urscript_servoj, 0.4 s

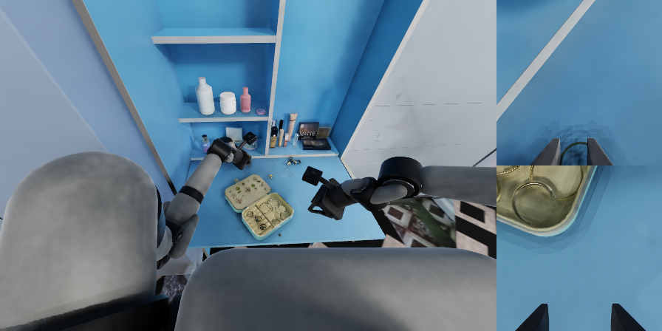R joints -45 81 -74 -137 46 37 -4, 348 -142 89, 25 39 -89, 84 -54 0, 29. L joints -12 14 -19 -97 -15 49 -47, 609 57 22, 40 -52 -76, -78 -63 1, 12. Torso joints 520. Base. Camera 62 61 563, 70 0 -72, 0 -100 0
servoj([-0.7888, 1.4085, -1.2846, -2.3899, 0.8015, 0.6394, -0.0772]) # right
rq_move(174) # right
servoj([-0.2117, 0.2500, -0.3300, -1.7016, -0.2597, 0.8502, -0.8279]) # left
rq_move(222) # left
set_torso([0.520])
set_base([0.000, 0.000, 0.0000])

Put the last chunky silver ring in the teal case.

rq_move(176) # right
servoj([-0.1672, 0.4095, -0.3954, -2.0695, -0.2286, 1.1044, -0.8479]) # left
rq_move(233) # left
set_base([0.000, 0.000, 0.0004])
